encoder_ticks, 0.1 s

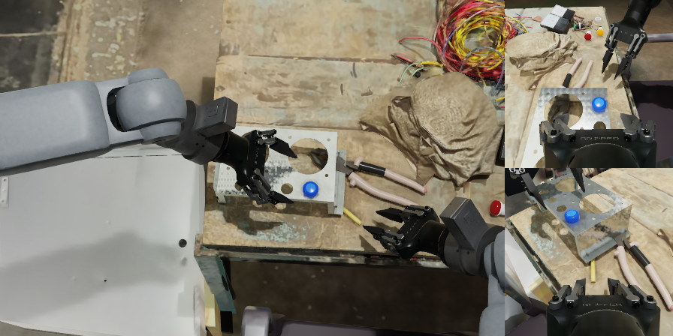R joints -60 33 17 78 13 -12 -64, 460 -382 48, 34 55 -77, 85 -53 0, 34. L joints 8 -76 53 -72 -43 31 28, 489 -231 99, 7 -72 -69, -100 -10 0, 82. Camera 147 -228 945, 38 8 -92, 19 -98 0
1366,2423,2242,2931,2195,1908,1319,34,2139,1188,2649,1234,1558,2404,2369,82

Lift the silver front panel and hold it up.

1366,2423,2242,2931,2195,1908,1319,34,2129,1181,2670,1240,1541,2396,2357,82
